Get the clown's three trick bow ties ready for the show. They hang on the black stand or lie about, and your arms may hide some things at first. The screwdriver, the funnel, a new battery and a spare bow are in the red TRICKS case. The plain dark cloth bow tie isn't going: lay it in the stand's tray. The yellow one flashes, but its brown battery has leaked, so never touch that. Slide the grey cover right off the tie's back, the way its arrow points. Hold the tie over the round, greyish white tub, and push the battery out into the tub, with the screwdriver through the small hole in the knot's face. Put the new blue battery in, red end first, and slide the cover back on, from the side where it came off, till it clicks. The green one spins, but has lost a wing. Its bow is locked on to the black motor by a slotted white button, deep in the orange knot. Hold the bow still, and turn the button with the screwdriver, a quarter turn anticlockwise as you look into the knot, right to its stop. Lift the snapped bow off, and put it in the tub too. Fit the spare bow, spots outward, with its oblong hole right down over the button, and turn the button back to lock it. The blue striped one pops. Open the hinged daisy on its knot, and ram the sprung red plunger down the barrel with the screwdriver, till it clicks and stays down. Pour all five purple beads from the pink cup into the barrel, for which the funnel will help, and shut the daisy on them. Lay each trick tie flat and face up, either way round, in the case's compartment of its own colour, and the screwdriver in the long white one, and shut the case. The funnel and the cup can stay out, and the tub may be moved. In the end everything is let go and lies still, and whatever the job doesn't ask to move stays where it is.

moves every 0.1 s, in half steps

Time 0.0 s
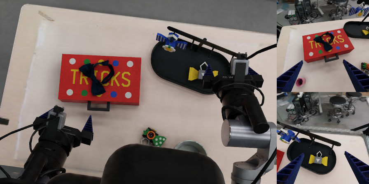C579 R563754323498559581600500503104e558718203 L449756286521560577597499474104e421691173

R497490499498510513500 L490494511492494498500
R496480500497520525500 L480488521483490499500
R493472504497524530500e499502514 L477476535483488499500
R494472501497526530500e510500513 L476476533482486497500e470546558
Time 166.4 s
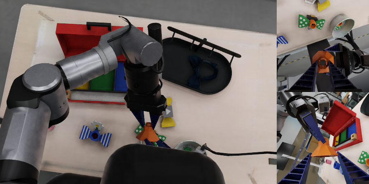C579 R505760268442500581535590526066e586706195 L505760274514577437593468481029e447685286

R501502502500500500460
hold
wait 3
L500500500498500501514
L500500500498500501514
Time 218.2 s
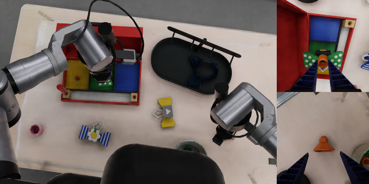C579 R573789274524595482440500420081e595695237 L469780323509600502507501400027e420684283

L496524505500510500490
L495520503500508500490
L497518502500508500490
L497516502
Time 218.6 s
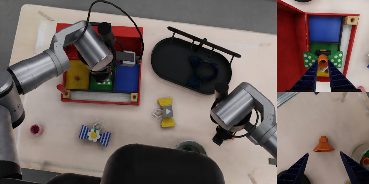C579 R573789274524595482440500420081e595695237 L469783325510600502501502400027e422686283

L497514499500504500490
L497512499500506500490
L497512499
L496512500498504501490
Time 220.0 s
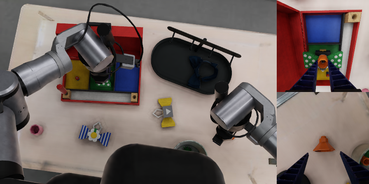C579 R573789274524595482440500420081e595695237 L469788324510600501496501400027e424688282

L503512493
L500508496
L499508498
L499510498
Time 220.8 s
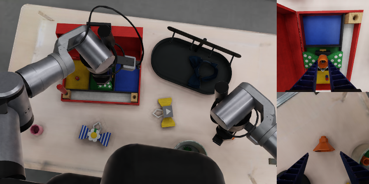C579 R573789274524595482440500420081e595695237 L469791324510599500496500400027e426689282

L497512499
L496508498
L497508499
L497512499
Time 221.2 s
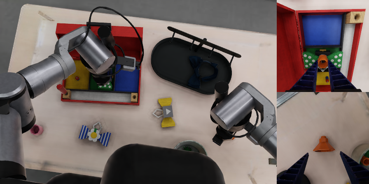C579 R573789274524595482440500420081e595695237 L469793324510599500496500400027e427690281

L497514499
L496510498
L496508498
L499510498
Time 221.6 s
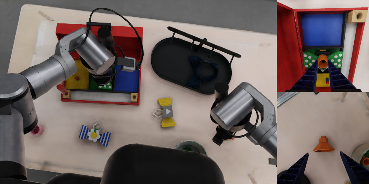C579 R573789274524595482440500420081e595695237 L469795324510599500496500400027e428691281

L499512498
L499510498
L496506498
hold
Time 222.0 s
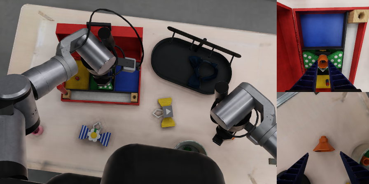C579 R573789274524595482440500420081e595695237 L469796323510599500496500400027e429691281

hold
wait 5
L498500501499500498514
L498500501499500498509
L498498501500498500507
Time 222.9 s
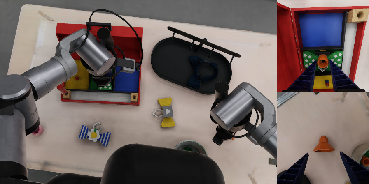C579 R573789274524595482440500420081e595695237 L469796323511599499495500400035e429692280

hold
hold
hold
L505464497499500498521
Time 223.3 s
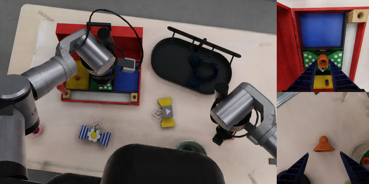C579 R573789274524595482440500420081e595695237 L469795323511599499496500400040e428691280

L512426493500498496521
L540444480502498487512
L562480464501498483500
L560502456500496484500
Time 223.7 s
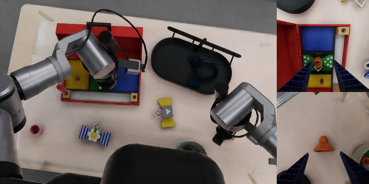C579 R573789274524595482440500420081e595695237 L477787318519598500499500400056e421689280

L558502460501496483500
L559502459500494481500
L563504457500494481500
L562504460502494480500
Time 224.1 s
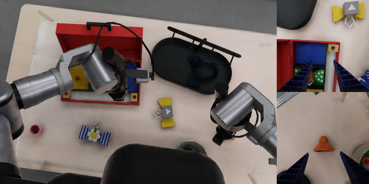C579 R573789274524595482440500420081e595695237 L488788310531595502504501400056e419693276

L566504455500496481500e497534469
L563504454500496481500e502536468
L565502453499494479500
L562504455500494481500
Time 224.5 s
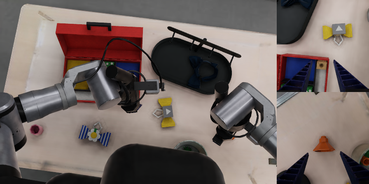C579 R573789274524595482440500420081e595695237 L501789302543590505508501400056e419699271

L559502459501494483500
L539502472500498488500
L530502477499498491500
L532502480499496491500
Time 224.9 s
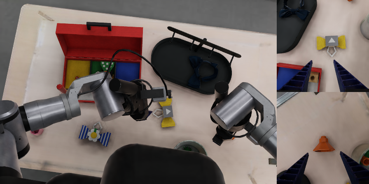C579 R573789274524595482440500420081e595695237 L508789297549587506510501401056e420702267

L532502476499498491500
L525500483500498493500
L519500486499498494500
L518500487
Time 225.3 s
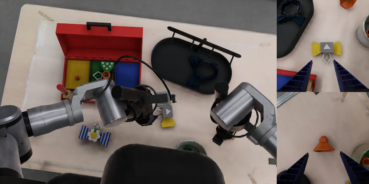C579 R573789274524595482440500420081e595695237 L513790293554584507512500401056e421705264

L515500491500500496500
L512502493
L509502492501498497500
L511502491
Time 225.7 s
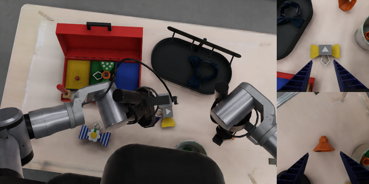C579 R573789274524595482440500420081e595695237 L515790292555583508513501401056e422706263

L513500490500500496500
L510498494
L504502495
hold
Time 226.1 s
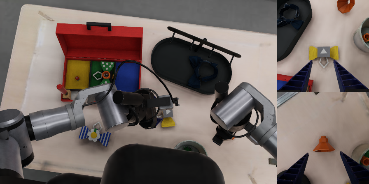C579 R573789274524595482440500420081e595695237 L517790291557582508513501401056e422707262

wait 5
L512512500501500497500
L519524500
L518528498498500497500
L514522503
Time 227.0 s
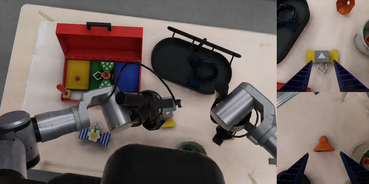C579 R573789274524595482440500420081e595695237 L520794290559580507513500401056e425708262

L506510506
L507508503502502499500
L507510503
L507510503
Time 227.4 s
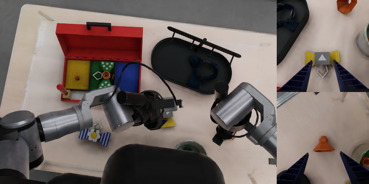C579 R573789274524595482440500420081e595695237 L522796291559580507512500401056e428708262

L508508505
L508506502
L507508503
L507508503
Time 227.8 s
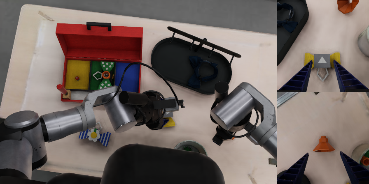C579 R573789274524595482440500420081e595695237 L523798291560580507512500401056e430709262

L505504504
hold
hold
L501498502500500500460
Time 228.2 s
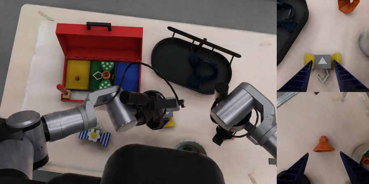C579 R573789274524595482440500420081e595695237 L523799291559580507512500401049e431709262

L501498502500500500460
L500500500500500500460
L500500500500500500462
L500500500500500500462
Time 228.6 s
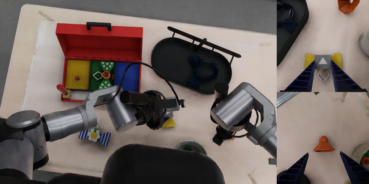C579 R573789274524595482440500420081e595695237 L523798291559580507512500401040e431709262

L500500500500500500462
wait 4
R487496501494512506500 L497470502497494499490
R476492503488522512500 L494440501495488499490
R479492508492518510500 L496442505496490498490
R479492508490520511500 L497464502495490499490
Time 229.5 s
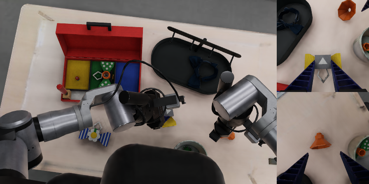C579 R569788275515595473431491428081e593696240 L523790291559580508518496402040e426708262

R470492504486526516500 L490480504493484500490
R469490510487530517500 L487482506492480498490
R469490507487532517500 L486482504489476497490
R469488507484530517460 L483484506486474497490
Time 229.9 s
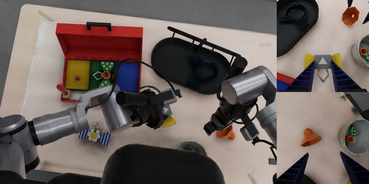C579 R562786276496593462420475446075e590696243 L520786291559580511533488406040e424709259

R469488507484530517460 L483484506485474498490
R467488508485530518460 L481484507485472498490
R468490505485530518480 L484482505486472497490
R467490508484530517492e491494520 L482484504487472498490
